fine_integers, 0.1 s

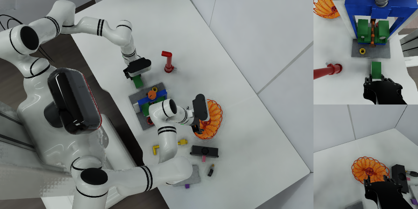R 427 -163 78, 44 -19 -88, -39 -92 1, 54. L 299 178 27, -2 -14 -99, -100 9 0, 36. Camera 144 -314 1347, 13 24 -96, 87 -49 -1
42684,-16328,7771,28877,-5754,7301,5404,29923,17781,2740,20391,-22390,1470,3589

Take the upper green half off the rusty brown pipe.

43326,-15401,7738,28607,-6344,7357,5420,29919,17738,2345,20392,-22393,1504,0
